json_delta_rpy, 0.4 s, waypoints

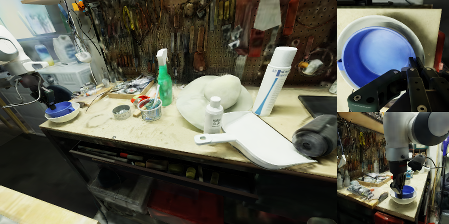R 445 149 63, 0 -14 -99, 1 99 -14, 5. Camera 66 -569 365, 79 27 -55, 28 -96 -8

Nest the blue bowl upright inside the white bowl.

{"arm": {"position": {"x": 1.1, "y": 0.2, "z": 0.2}, "rotation": {"roll": -0.1, "pitch": 0.0, "yaw": 0.1}, "grip": 0.00}}
